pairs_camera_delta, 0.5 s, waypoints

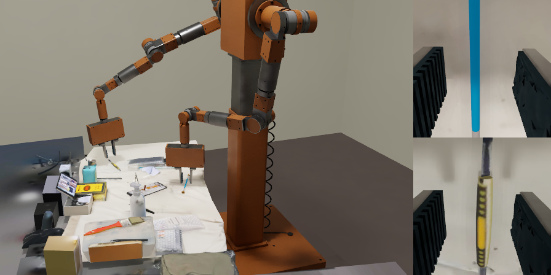R -451 76 2208, 9 93 37, 84 -27 47, 32. L -87 180 2018, 1 91 42, 99 3 -10, 32. Base. Camera 887, 0 -94 -34

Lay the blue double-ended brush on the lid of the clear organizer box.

R: position x=+0 y=+0 z=+0 | L: position x=+0 y=+10 z=+5 grip=-1 | base forward=+0 left=+0 turn_left=+0.0
